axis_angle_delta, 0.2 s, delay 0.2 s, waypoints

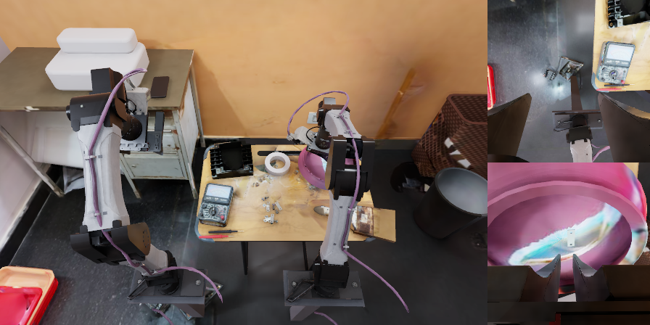R 432 -299 46, 10 -2 -100, 93 -34 10, 15. L 273 269 312, 48 -1 -88, -3 -100 -1, 87. Camera -178 -24 905, 57 4 -82, 2 -100 -3

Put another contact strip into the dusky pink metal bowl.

right position: -10.0 11.1 4.3; rotation: 0.12 -0.08 -0.99 17.9; gripper: 1.4
left position: 0.0 0.0 0.0
